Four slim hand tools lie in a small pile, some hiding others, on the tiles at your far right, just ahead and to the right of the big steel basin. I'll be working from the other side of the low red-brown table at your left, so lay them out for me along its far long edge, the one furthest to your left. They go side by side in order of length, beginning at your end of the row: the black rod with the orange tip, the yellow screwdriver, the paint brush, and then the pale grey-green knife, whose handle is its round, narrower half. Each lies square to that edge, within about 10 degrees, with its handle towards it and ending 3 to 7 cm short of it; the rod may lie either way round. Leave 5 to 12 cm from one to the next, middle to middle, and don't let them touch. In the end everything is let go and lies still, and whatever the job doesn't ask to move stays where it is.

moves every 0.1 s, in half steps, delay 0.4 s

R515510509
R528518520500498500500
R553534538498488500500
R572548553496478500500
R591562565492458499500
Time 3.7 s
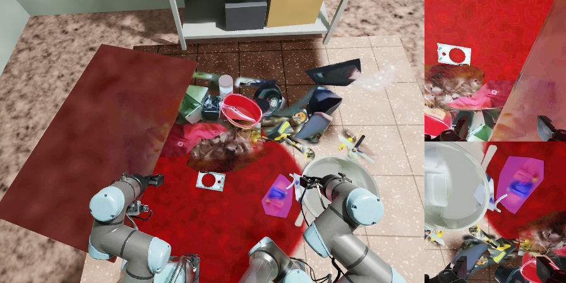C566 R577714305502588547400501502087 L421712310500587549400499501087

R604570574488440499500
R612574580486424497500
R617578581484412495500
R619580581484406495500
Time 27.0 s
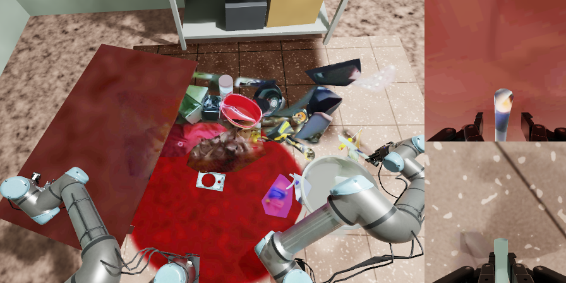C566 R687816354485598513434500425018 L275744307445582517470500405056

R503368486 L556380496
R491340487 L580360498
R455326491 L621370507500508500500
R424318498 L655384512500516500500
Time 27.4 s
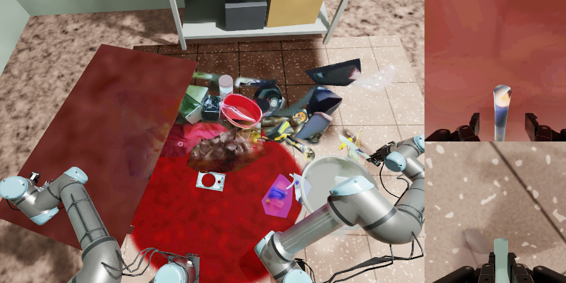C566 R687812353485598513434500425018 L276740306445582517470500405062

R392320502500496498490 L686414522500534500500
R370324508500492498490 L705444529498548498500
R350336507498480498490 L717466534498564498500
R338346506496470496490 L723478535498574498500
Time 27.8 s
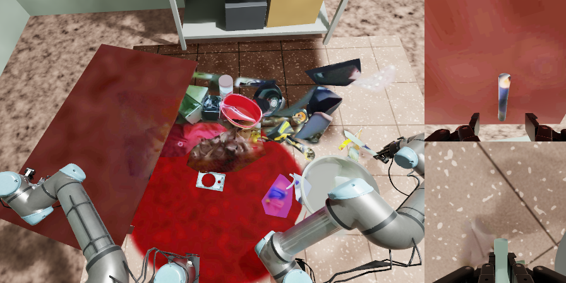C566 R686794352485598513434500425017 L285724306445581518469500405062

R324362505496460494490 L727486537498582500500
R314374504496452494490 L729488537500586500500
R304392503495448492490 L729490537500588500500
R298406501495444492490 L730490539500588500500
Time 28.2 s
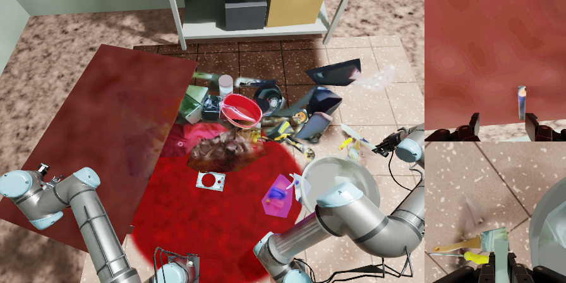C566 R672773353485598513437500423017 L308715310449581528453500412062

R291420500495444492490 L729490537498588500500
R285432498495442492490 L731490537498588500500
R281444499497442492490 L731490537498588500500
R279454497497442492490 L731490537498588500500
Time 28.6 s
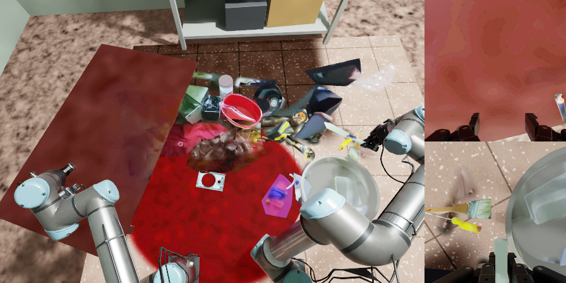C566 R650757354486599508452500412017 L336713315461581543425500433062

R279460497497442492490 L731490535498590500500
R277464495499442492490 L731490535498590498500
R277466495499442490490 L731490533498590498500
R277466495499442490490 L731490533498590498500
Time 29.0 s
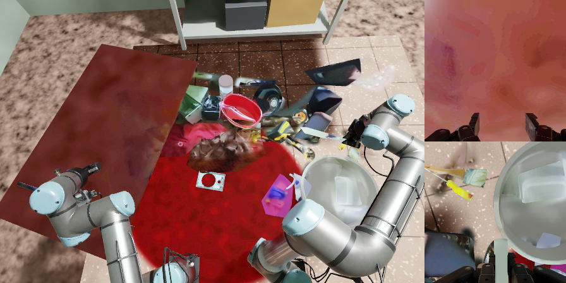C566 R624748354487599503474500403017 L363711319479581554406500465062

R277466495499444490490 L731488533498588500500
R277466497501444492490 L731484533500588500500
R277466497501444492490 L731484533500588500500
R277466497501442492490 L731486533500588500500
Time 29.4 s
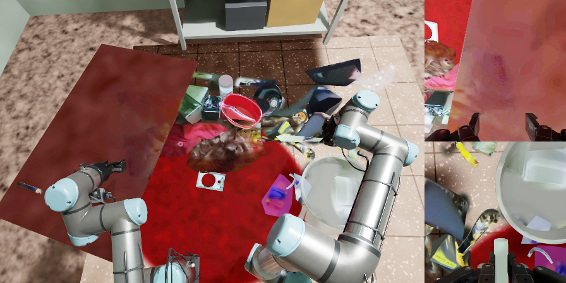C566 R598743354491600500498500400017 L391709324501582558400500501062

R277468497501442492490 L729488533500590500500
R277466497503442492490 L729488533498590500500
R279464497503448492490 L729486533498582500500
R279464497504454494490 L729486533498576500500
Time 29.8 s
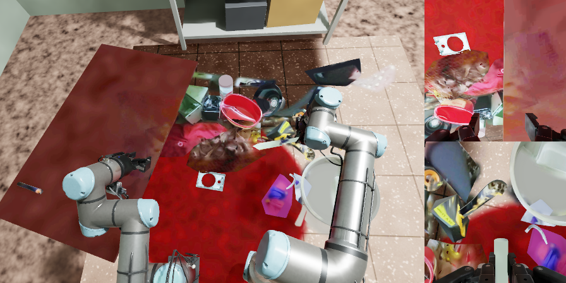C566 R571739354494600499521500402017 L418707328521582553407500537062

R291468498502466494490 L727498537498560500500
R303472499502476496490 L726512539500546500500
R325476499500486498490 L710544544500530500500
R344478500500492498490 L692570550500518500500
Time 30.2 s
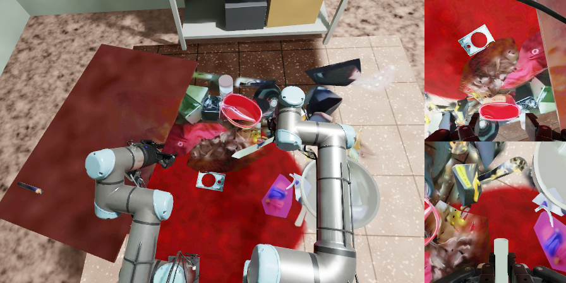C566 R544735353498600499543500410017 L445705333539582542427500568062

R370482500 L658594550500510500500
R392486500 L630612550
R426492500 L600612545
R452496500 L577606538
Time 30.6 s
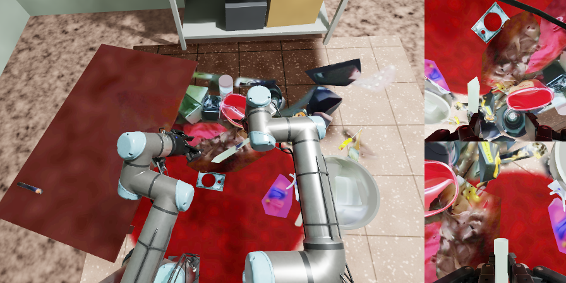C566 R520731353500600500554500416017 L472706338547582533443500582062

R474500500 L556588530
R486502501 L542572523
R494502502 L527552516
R496502502 L517534509
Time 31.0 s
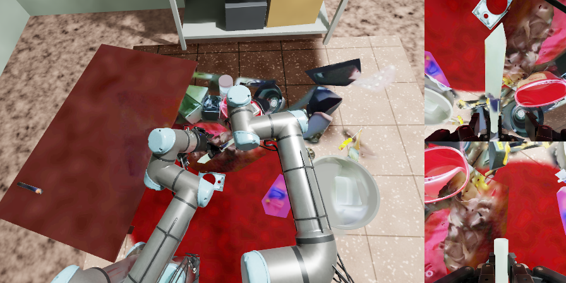C566 R507729353500600500555500416017 L489717344548581532445500584062

R498502502 L510522505
L506516502
R500504502 L504512500
R500504502 L502510500
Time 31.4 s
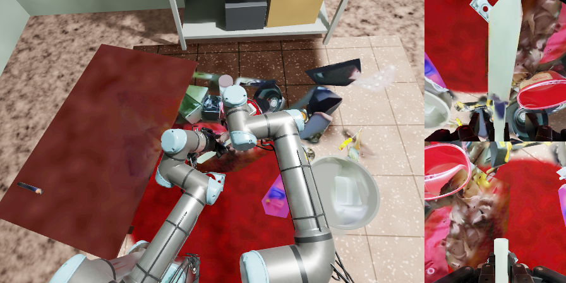C566 R505729353500600500555500416017 L494725347549581532446500584062

L502508500
L500508500
L500508500
L500508500
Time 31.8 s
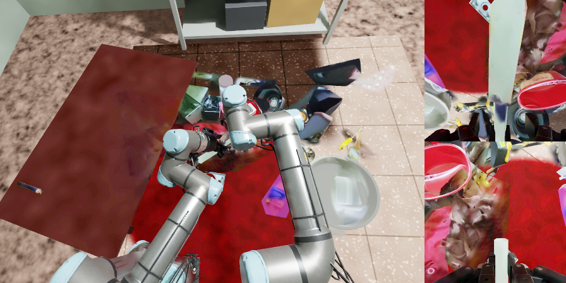C566 R504729353500600500555500416017 L495726347549581532446500584062

L500508500
L500508500
L500506500
L500506500
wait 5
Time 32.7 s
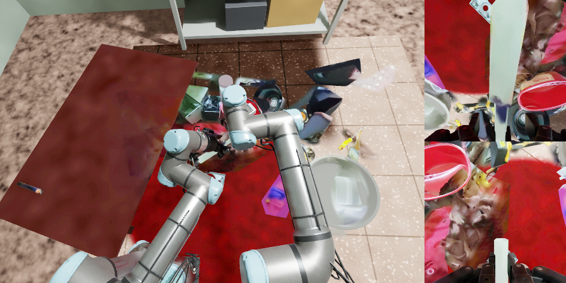C566 R504729353500600500555500416017 L495727347548582531446500584062

L500500500500500500460
L502500500500500500460
L502500500500500500460
hold
L502500500500500500460
L500500500500500500460
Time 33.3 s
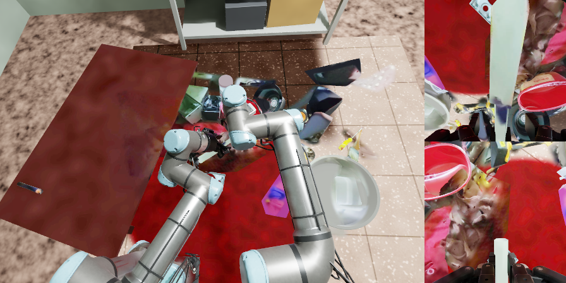C566 R504729353500600500555500416017 L495728347548582531446500584062

L500500500500500500475
L500500500500500500478
L500500500500500500481
L500500500500500500483
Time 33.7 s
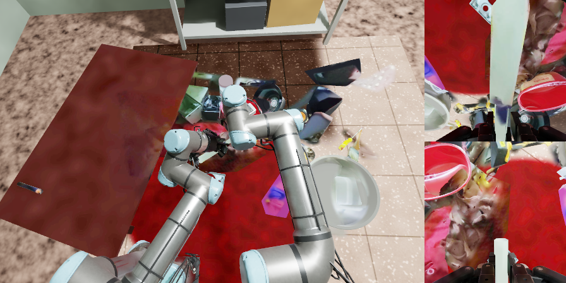C566 R504729353500600500555500416017 L495728347548582531446500584024

L500500500500500500483
R500500498500500500540 L498500500500500500483
R500500500500500500540
R517494509500500500540 L483498491
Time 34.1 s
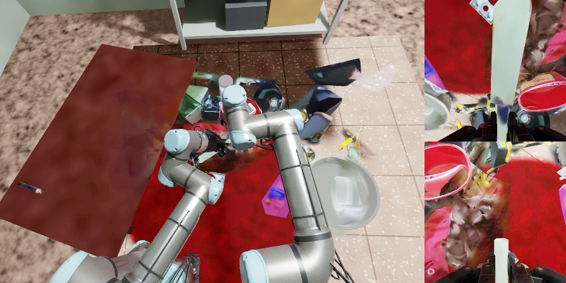C566 R504729353500600500555500416017 L495728347548582531446500584017

R532488520500500500540 L469496482
R563480535500500500540 L441494468
R588474551500500500540 L418490456
R625476561500508500537 L388488446500498500490
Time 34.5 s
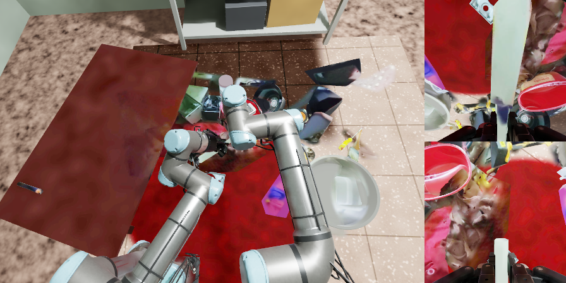C566 R504729353500600500555500416019 L495728347548582531446500584017

R656480568500516500530 L363488440
R677496563500540500528 L335488446500486500490
R691510554500562500518 L316488452500476500490
R686526540500582500505 L301488467500458500490
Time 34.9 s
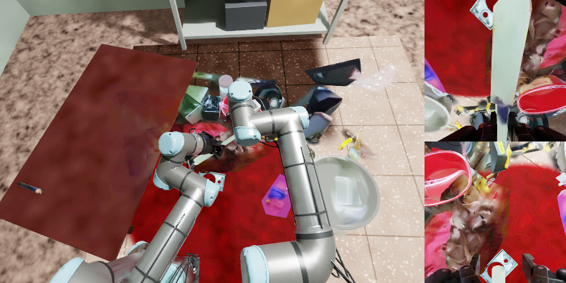C566 R510727357500600500555500416058 L490727344548582531446500584017

R681536528500594502500 L292490482500442500490
R672546521500600502500 L289492500500430500490
R668550515500604502500 L287494516500420500490
R663550512500606500500 L286494528500416500490
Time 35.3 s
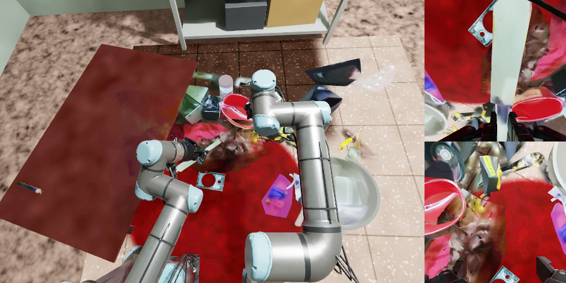C566 R530726364500600500543500410088 L471726338546582533442500581017

R661550510500606500500 L284494536500412500490
R661550510500606500500 L284494540500412500490
R661554510500606500500 L285496542500410500490
R659558512500606500500 L285494544502410500490
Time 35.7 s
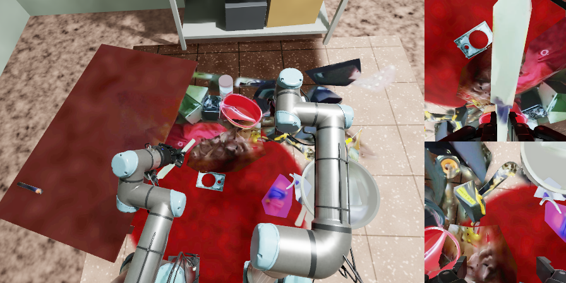C566 R551731367500600500503500400088 L446725338536582544422500563017

R659560512500606500500 L285494546502410500490
R657562512500606500500 L285494546502410500490
R657566512500606500500 L285494544502410500490
R657568512500606500500 L285494544502412500490
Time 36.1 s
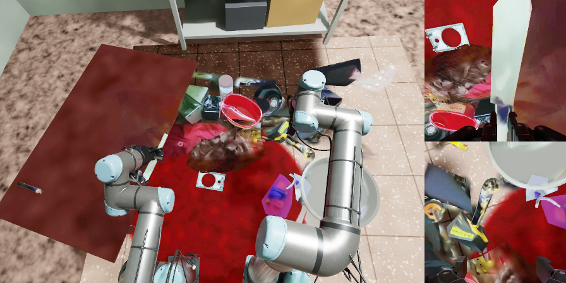C566 R570736369500600500460500408088 L421725343517583554405500531017

R656570514498608500500 L285494544502412500490
R656574514498608500500 L285494544502412502490
R654574514498608500500 L285494544500410502490
R654574516500606500500 L285494542500410502490
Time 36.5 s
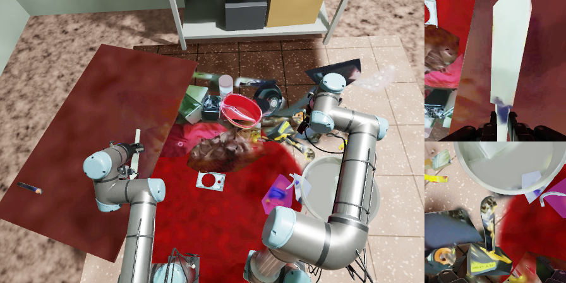C566 R589743370500600500425500434088 L395725348496582557400500493017

R652578519500606500500 L285496542500410500490
R650580519500606500500 L284496540500410500490
R648582519500606500500 L284496540502410500490
R648584519500606500500 L286496540502412500490
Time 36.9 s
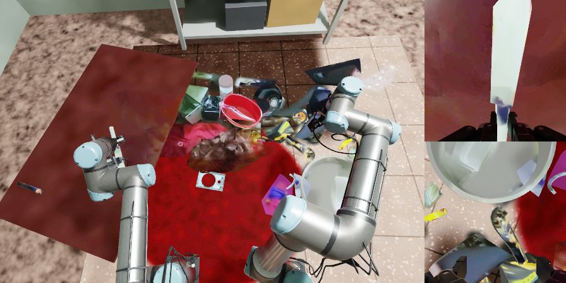C566 R607752372500600500404499473088 L370725354476582552409499458017

R646586519500606500500 L286496540502414502490
R650590521500604500500 L294496540500424502490
R652594523500602500500 L302496537500434502490
R650596523500586500500 L318496534500450500490
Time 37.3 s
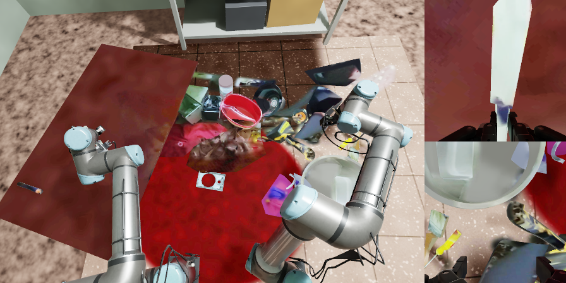C566 R625762374499600500402500517088 L344724359458582539431499427017

R646594523500570500500 L334498531500464500490
R630586520500548500500 L358498527500478500490
R616578517500530500500 L377498523500486500490
R593564515500516500500 L401498518500494500490
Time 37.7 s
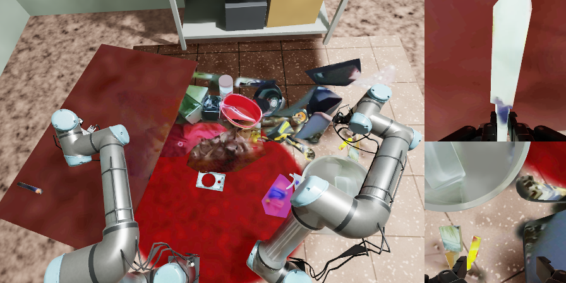C566 R642772377499600500418500557088 L320724365448582524458499409017

R575552512502508500500 L421498514
R551536508 L447498510
R533522506 L466498507
R518514503 L482498503
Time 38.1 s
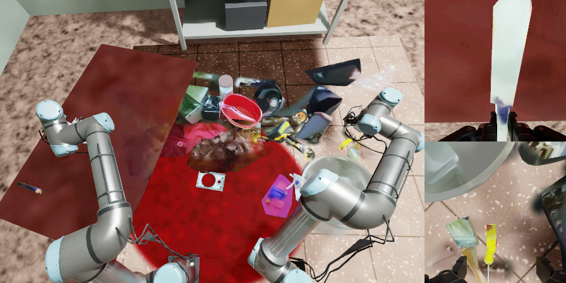C566 R658782379499600500433500575088 L302724368445582517469499405017

R510508501 L490498501
R506504500 L496498498
R506502500
R504502500
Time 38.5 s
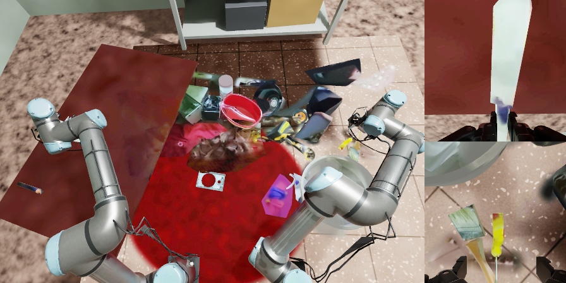C566 R665787380499600500435499576088 L294724370445582517470499405017

R504502500
hold
hold
hold
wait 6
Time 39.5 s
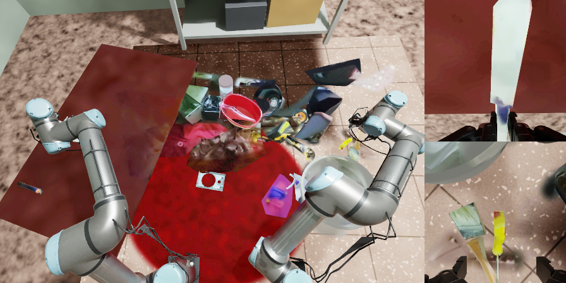C566 R666788381499600500435499576088 L294724370445582517470499405017

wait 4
R489512493498502500460 L500514502
R479524486498502500460 L498526504
R462544475498504498460 L498546504
R449558466 L498564504
R445578462500504498464 L500578504
R445596462500504498478 L500588504500498500490
R458604469500504498492 L500586502
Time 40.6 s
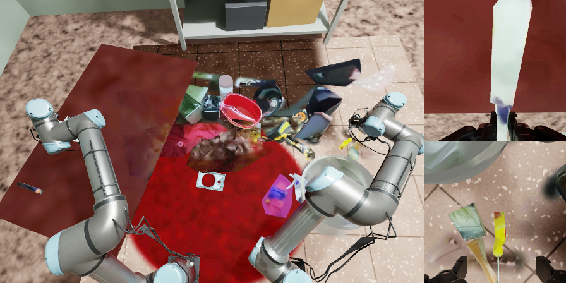C566 R665790380499600500436499577083 L293724370445582517470500405017

R468606478500504500494 L500584502
R481596485 L500574502
R489588491 L500566502
R492576495 L500552502
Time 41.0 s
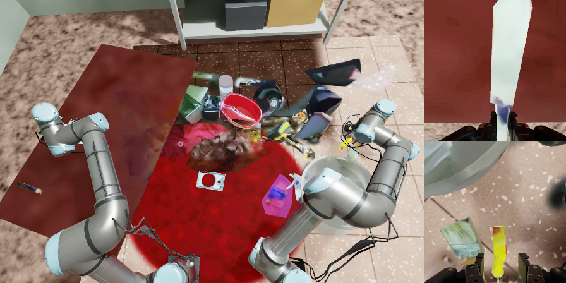C566 R659799376500600500437500578046 L293732370445582517470500405017

R494560496 L500542500
R496540498 L500532500
R498526498 L500522500
R498516498 L500518500
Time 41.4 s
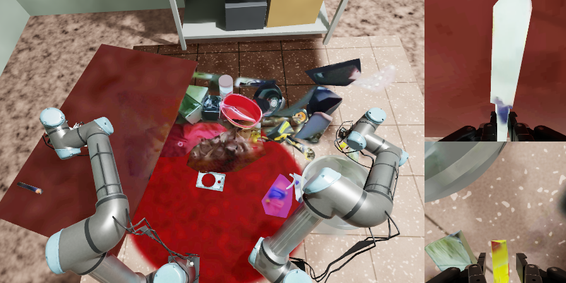C566 R657810374500600500438500578042 L293740370445582517470500404017

R498510498 L500514500
R498506498 L500512500
R498504498 L500510500
L500510500
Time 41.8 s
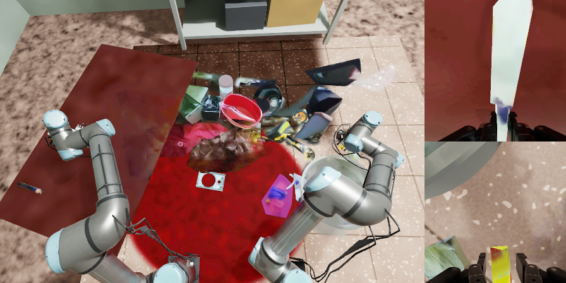C566 R656815374500600500438500578042 L293743370445581517471500404017

L500510500
L502508500
L502508500
L502508500
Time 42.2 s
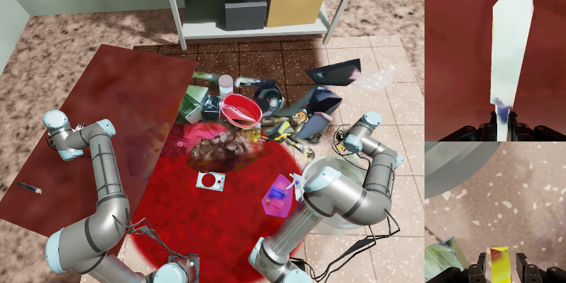C566 R656816373500600500438500578042 L293743370445581517471500404017

L502508500
R500498502500500498460 L502506500500500498540
R500498502500500498460 L502506500500500498540
R500498502500500498460 L502504500500500498540
R500496500 L502504500500500498540
R500496500500498500468 L502502498500500498540
R500496500500498500474 L500496498500500500527
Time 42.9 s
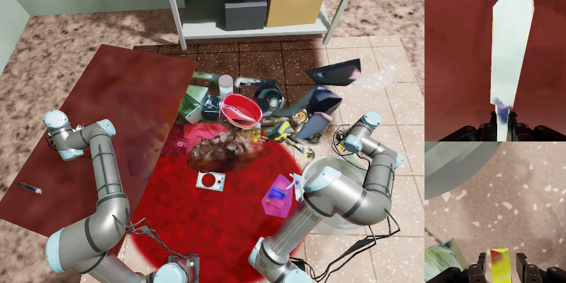C566 R656816373500600500438500579042 L293743371444581517471500404017

R500478500500498500474 L504482498500500500513
R500460500500500500474 L508468495500500500505
R498422500 L514440495
R500386502 L520412494
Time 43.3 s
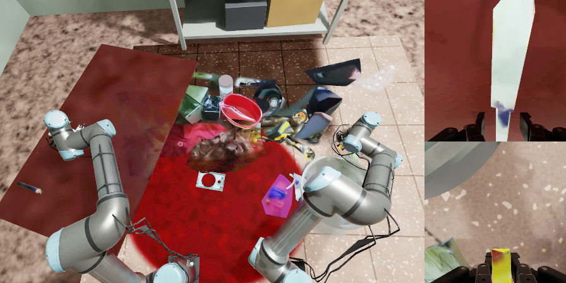C566 R656816373500600500438501579026 L293744371445582517471500404053

R484350501 L539386491
R468322498 L555368486
R435308495500494500490 L589364481502506500500
R409300489500490500490 L616366475502512500500
